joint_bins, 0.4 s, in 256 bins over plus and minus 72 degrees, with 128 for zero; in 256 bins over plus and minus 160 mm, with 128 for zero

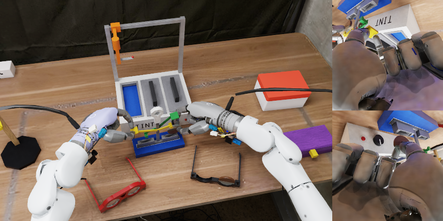R joints -52 -14 -6 -89 -44 19 30, 564 -57 80, 6 60 -80, -100 3 -5, 3, tips -55 -155 224, -54 -165 226, -30 -142 132, -9 -144 128, 10 -152 121. L joints 55 27 10 -103 34 -3 -25, 558 82 121, 2 -57 -82, 100 3 0, 10, tips -50 163 211, -51 183 214, -25 158 120, -4 160 116, 15 165 107. Camera 37 98 885, 59 -13 -79, -22 -98 0

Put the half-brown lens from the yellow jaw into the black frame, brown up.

125 125 135 129 142 135 131 0 128 128 128 128 128 128 128 128 128 128 128 128 128 128 128 128 127 128 122 128 133 124 25 128 128 128 128 128 128 128 128 128 128 128 128 128 128 128
